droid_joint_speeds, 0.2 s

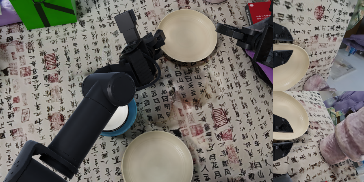R joints -23 -43 27 -79 -82 31 -11, 607 -287 61, 72 29 -63, -3 -89 -45, 23. L joints -40 7 -52 -65 78 19 32, 618 -69 60, 69 -36 -63, -4 -88 46, 23. Camera 157 66 872, 33 -6 -94, -16 -99 0

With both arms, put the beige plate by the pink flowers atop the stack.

[-0.09, 0.14, 0.09, 0.21, 0.13, -0.07, 0.09, 0.78, -0.07, -0.17, -0.05, 0.36, -0.08, -0.10, -0.17, 0.78]
